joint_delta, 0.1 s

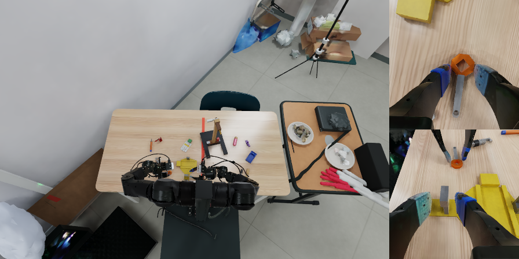R joints 21 22 -70 59 3 33 29, 186 70 68, 0 94 -34, 100 0 0, 26. L joints -25 -58 72 68 -11 -35 -10, 205 209 13, 11 -48 -87, -98 -19 -2, 26. Camera -160 24 1328, 46 2 -89, 4 -100 0

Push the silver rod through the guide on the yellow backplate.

R478525522569532487437474 L500480494539480490526474
